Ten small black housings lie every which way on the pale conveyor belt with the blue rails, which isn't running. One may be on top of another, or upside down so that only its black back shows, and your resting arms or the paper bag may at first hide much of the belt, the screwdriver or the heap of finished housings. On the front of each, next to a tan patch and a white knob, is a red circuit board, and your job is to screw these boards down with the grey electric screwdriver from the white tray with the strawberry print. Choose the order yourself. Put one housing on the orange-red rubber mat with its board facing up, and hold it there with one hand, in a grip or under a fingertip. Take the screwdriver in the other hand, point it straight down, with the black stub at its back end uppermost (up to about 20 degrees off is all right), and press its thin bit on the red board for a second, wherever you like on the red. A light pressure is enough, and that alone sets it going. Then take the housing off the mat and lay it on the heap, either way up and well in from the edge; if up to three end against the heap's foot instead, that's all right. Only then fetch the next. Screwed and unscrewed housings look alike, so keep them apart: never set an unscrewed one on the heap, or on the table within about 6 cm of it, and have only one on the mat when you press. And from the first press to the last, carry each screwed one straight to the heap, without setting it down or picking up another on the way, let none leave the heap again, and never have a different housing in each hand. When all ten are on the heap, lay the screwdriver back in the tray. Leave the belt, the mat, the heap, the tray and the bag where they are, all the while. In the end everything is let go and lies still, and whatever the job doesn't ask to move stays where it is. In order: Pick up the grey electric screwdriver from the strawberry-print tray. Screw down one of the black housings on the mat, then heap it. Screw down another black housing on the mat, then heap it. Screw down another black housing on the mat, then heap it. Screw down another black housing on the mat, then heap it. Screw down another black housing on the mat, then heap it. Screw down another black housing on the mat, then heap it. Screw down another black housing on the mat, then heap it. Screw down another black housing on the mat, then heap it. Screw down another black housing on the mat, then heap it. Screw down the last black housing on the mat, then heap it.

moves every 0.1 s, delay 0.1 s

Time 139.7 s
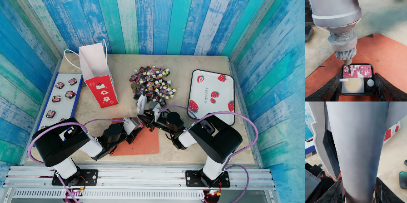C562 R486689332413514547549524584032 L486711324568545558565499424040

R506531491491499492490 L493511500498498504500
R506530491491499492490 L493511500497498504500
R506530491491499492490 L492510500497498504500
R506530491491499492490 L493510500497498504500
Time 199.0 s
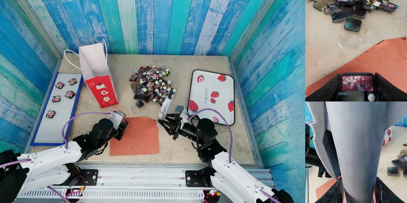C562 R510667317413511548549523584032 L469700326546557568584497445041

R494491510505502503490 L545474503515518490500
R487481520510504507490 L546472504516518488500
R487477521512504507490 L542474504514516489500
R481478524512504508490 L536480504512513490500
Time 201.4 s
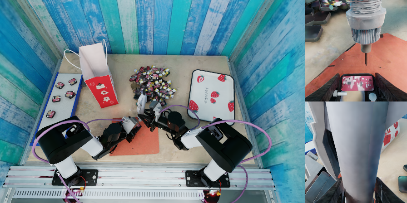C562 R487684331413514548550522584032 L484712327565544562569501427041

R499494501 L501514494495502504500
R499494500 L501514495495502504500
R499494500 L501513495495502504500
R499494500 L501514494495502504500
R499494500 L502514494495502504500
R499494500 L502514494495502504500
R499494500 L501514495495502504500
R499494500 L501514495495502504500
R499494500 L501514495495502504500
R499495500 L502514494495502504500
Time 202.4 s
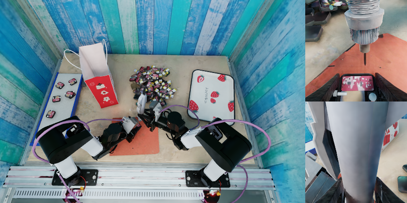C562 R487684332413513548550522584032 L484712327565544562569501427041

R499497500 L502514494495502504500
L502514494495502504500
L501514495495502504500
L501514495495502504500
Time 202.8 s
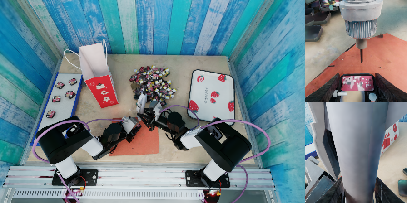C562 R486683332413511549550521584032 L484712327565544562569501427041

L501515495495502504500
R498508499497499500490 L501515494495502504500
R496515498495499500490 L502515494495502504500
R496519498495498500490 L501515494495502505500
R497519498497499500490 L501515494495502505500
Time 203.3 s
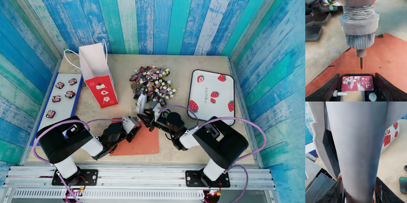C562 R486686331413513548550524583032 L484712327565544562569501427041

R500516497497499499490 L501515495495502504500
R501512496497499498490 L501514495495502504500
R503517494495499496490 L501514495495502504500
R503520493494499495490 L501515494495502505500
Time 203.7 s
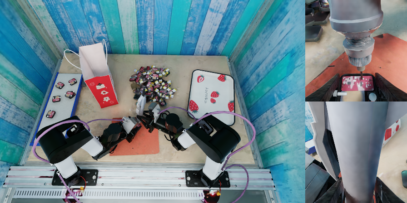C562 R485689332413513548550526583032 L484712327565544562569501427041

R504523493493499494490 L502514494495502504500
R505525492492499493490 L501514494495502504500
R505528491492499492490 L501514495495502504500
R506531490491499492490 L501514495495502504500
R506533490490499491490 L501514494495502504500
R506533490490499491490 L501515494495502504500
R506533490490499491490 L501515494495502504500
R506533490490499491490 L501515494495502505500
R506533490490499491490 L501515494495502505500
R506533490490499491490 L501515494495502505500
R506533490490499491490 L501514495495502504500
R506533490490499491490 L501514495495502504500
R506532490490499491490 L501513495495502504500
R506532490490499491490 L502514494495502504500
R506531491490499491490 L502513494495502504500
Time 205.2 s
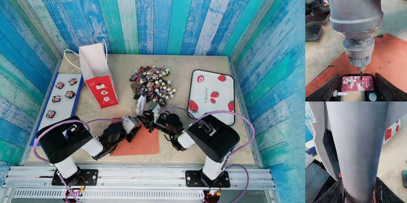C562 R485689332413513548550526583032 L484712327565544562569501427041

R506531491490499491490 L502513494495502504500
R506532491490499491490 L501513495495502504500
R506531491490499491490 L501513495495502504500
R506531491490499491490 L501513495495502504500
R506531491490499491490 L502513494495502504500
R506531491490499491490 L502513494495502504500
R506531491490499491490 L502513495495502504500
R506531491490499491490 L501513495495502504500
R506532491490499491490 L501513495495502504500
R506531492490499491490 L502513494495502504500
R505529492491499492490 L502513494495502504500
R503514497494500496490 L502513495495502504500
R501499501498501499490 L501513495495502504500
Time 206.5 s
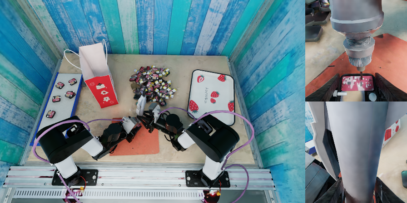C562 R485689331413513548550526583032 L484712327565544562569501427041

R500489505501502502490 L501513495495502504500
R501475508504502505490 L502513495495502504500
R502461510508503508490 L502513494495502504500
R502454512509503509490 L502513494495502504500
R509449511509504509490 L501513495495502504500
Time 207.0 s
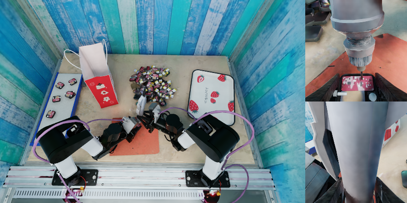C562 R485689331413513548550526583032 L484712327565544562569501427041

R515444510509504509490 L501513495495502504500
R522444503508503507490 L500506493492502508500
R527444498508501506490 L499498491489503512500
R526447491508499506490 L498484495489501511500
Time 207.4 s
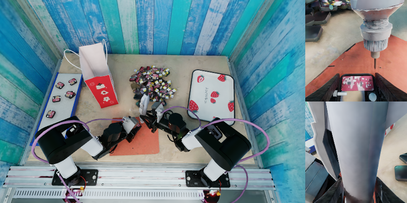C562 R491687331416517551553527580032 L484712327564546561569501427041

R523452486507496505490 L497472499492499508500
R518457485507495505490 L501462506496498504500
R516457485509495505490 L508455519499495500500
R515456486510496505490 L512452529502492498500
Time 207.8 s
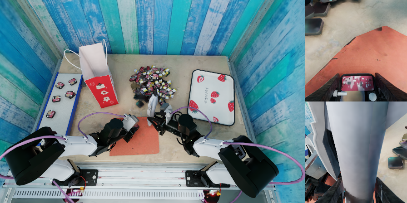C562 R499683326416521550554530579032 L482708325558559556569502427041

R514455487511496505490 L512452535503489497500
R512454492513496506490 L513451540504487495500
R509454495514497506490 L514451544505486494500
R507456496515497506490 L515452547506485494500
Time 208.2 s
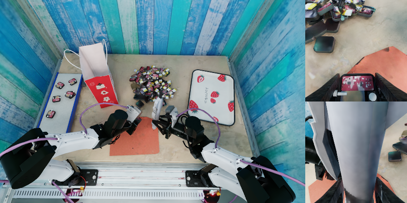C562 R504680321415522549553531579032 L485699333552561560574503433041

R504456497515497507490 L516459548505485495500
R503455500516498507490 L516462549504485495500
R502454502516498508490 L516463549505486495500
R502455501517498507490 L516464550505486495500
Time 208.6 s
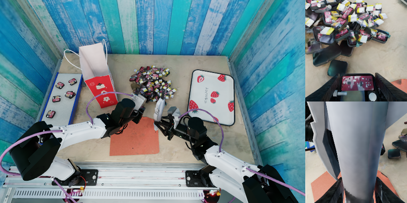C562 R506679320415523548553532579032 L490693346545560566581504442041

R502455501517498507490 L517466550505486495500
R502455501517498507490 L517468548505487495500
R501455501516498507490 L516471549505487495500
R502456501516498507490 L516473550505487495500
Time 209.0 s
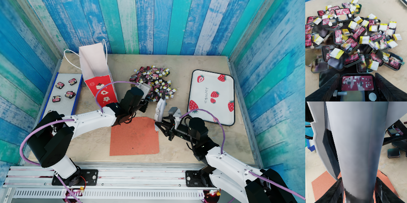C562 R507679319415523548553531579032 L495689359537560571587505451041

R501456500516497507490 L516475549506488495500
R502456500516497507490 L517477549506488494500
R502456500516497507490 L517478549506489494500
R501456500516498507490 L516477544506490494500
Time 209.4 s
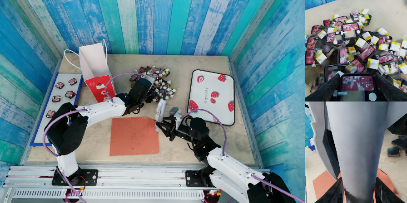C562 R508679318415524548553532579032 L499689370531559574591505458041

R502455500517498507490 L515482541507491493500
R502455500517498507490 L515486539508492492500
R502455500517498507490 L514495531508494493500
R502455500517498507490 L511499523508496493500
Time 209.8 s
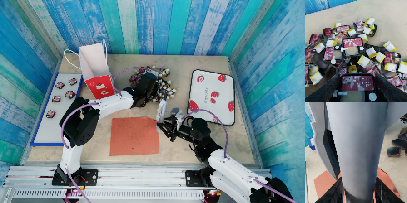C562 R509678317415524548553532579032 L504693381526559577593505465041

R502456500517497507490 L509494518509497492500
R501456501517497507490 L510484517510498491500
R500457502517498507490 L509484515509498491500
R499457502517498507490 L507488512508498492500
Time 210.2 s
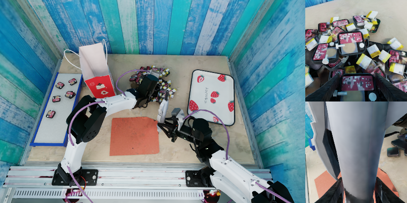C562 R510677317415523547553531579032 L505698384526558577594505465041

R499457502517498507490 L506492511507499493500
R499456502517498507490 L505494510506499494500
R499456502517498507490 L506493510506499494500
R499456502517498507490 L507491510506499494500
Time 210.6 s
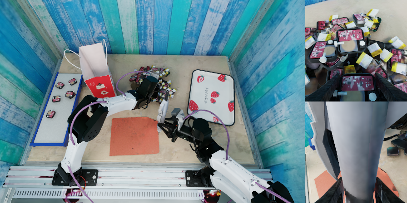C562 R510678317415524547553532579032 L505701384526558577594505465041

R499456502517498507490 L507491509506500494500
R499456502517498507490 L507490509506500494500
R499459503516498507490 L507490509505500494500
R499463503514498506490 L507490508505500495500
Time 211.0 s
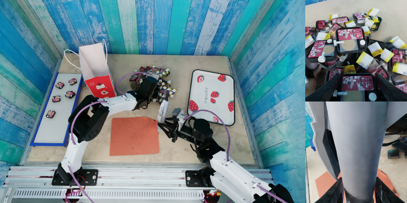C562 R510676316415522547552530580032 L505702384526557578594504466041

R499464504514499506490 L506490508505500495500
R498464504514499506490 L506490508505500495500
R498464504514499506490 L506490508504500495500
R498464504514499506490 L506490508504500495500
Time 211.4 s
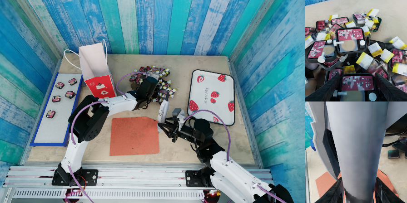C562 R510676316415521547552530580032 L505702384526557578594504466041

R498464504514499506490 L506490508504500495500
R498464504514499506490 L506490508504500495500
R498464504513499506490 L506490508504500495500
R498467504512499506490 L506490508504500495500
R499473504510499505490 L506490507504500496500
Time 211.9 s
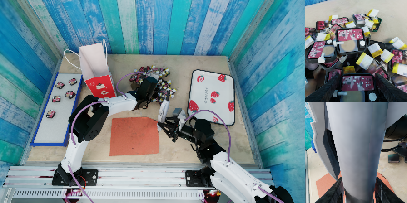C562 R510673316414518548551527582032 L505702384526556578594504466041

R499479504507500504490 L505490506504500496500
R499482504506500503490 L505490505503500497500
R499484503505500503490 L504491504503500497500
R499484503505500503490 L504491504502500497500
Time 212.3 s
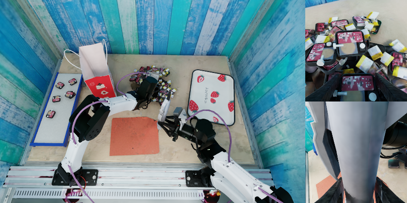C562 R510671317413515548550526583032 L505702385527555579594503466041

R499484503505500503490 L504491503502500497500
R499484503505500502490 L504491503502500498500
R499484504505500502490 L504490503502500498500
R499485503505500502490 L504490503502500498500
R499487503504500502490 L504490503502500498500
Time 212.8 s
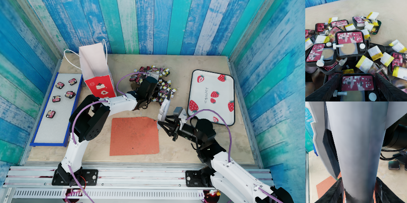C562 R510670317413514547549525583032 L506702385527555579594503466041

R500489503504500502490 L504490503502500498500
R500489503503501502490 L504490503502500498500
R500489503503501502490 L504491503502500498500
R500490502503501502490 L504491503502500498500
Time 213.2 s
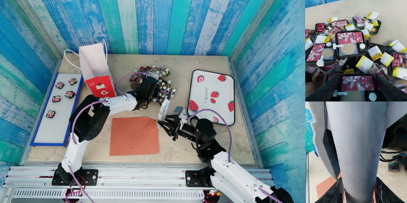C562 R510669317413514547549524584032 L506702385527555579594503466041

R500490502503501502490 L504491503
R500490503503501502490 L503492503
R500491503503501501490 L504492503
R499491503 L503492502
R499491503 L503492502
R500492503 L503493502502500498522
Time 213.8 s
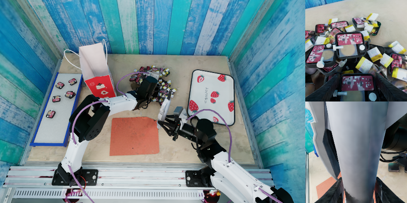C562 R510669317413513547549524584032 L506701386527554579594503466041

R500492503 L503493502502500498522
R500492503 L503493502502500498512
R500492503 L502495501
R499491503 L502495501
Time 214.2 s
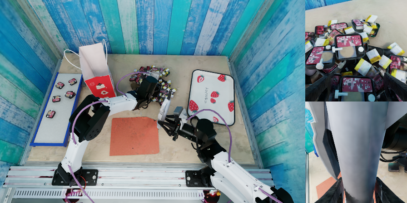C562 R510669317413513547549524584032 L506701386528554580594502466062

R500492503 L502495501
R500492503 L501472499499500499500
R500492503 L501449496498500500500
R500492503 L493445484494501500500
R500492503 L483447471491501501500
R500492503 L476454462489502501500
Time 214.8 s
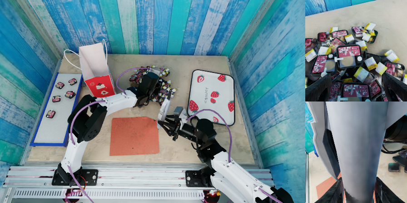C562 R510669317413513547549524584032 L506693386528555579594501466062

R500493502 L473466456489501501500
R500495502 L470481452487500502500
R500497501 L469489449487499503500
L475493459489499503500
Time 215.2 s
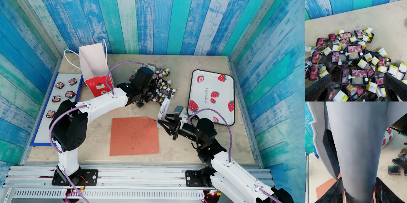C562 R510667317413512548549523584032 L500680377529559575594497466062

L474490459491498502500
L474488456493496502500
L470488450493495502500
L475488459495496502500
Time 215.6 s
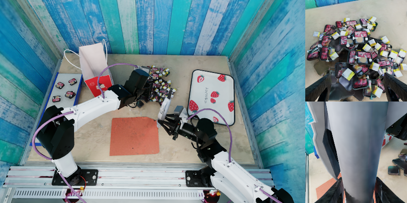C562 R510667317413512548549523584032 L494677370527564572595495469062

L472488460496494502500
L467493459496492502500
L462496452495491503500
L469495462496493503500
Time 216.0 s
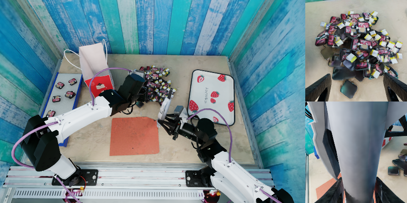C562 R510667317413511548549523584032 L488673358525566571596493473062

L466495465497491502500
L461499464498490503500
L454504457497488504500
L463501465498490503500
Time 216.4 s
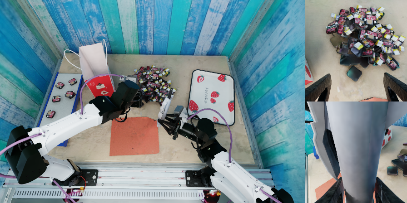C562 R510667317413511548550523584032 L480671349521567572598491481062

L461501469499489503500
L456505470499487503500
L448510465498486505500
L457506471499489504500
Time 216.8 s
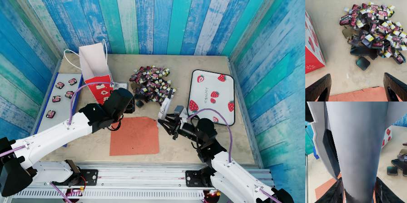C562 R510667317413511548550523584032 L472670342515566573599489490062

L455506475500487504500
L451509477500486505500
L444513475500483506500
L452510479500486506500
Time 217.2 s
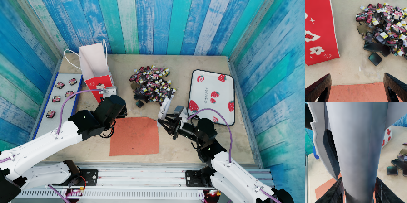C562 R510667317413511548550523584032 L462671337507566575599488501062

L450510481501485506500
L446512482501483507500
L440515481501481507500
L437513482501479507500
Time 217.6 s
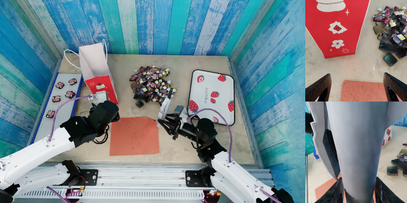C562 R510667317413511548550523584032 L453672334499564577599488511062

L436513483501478508500
L442512485501481508500
L442513485501480509500
L441512485500479509500
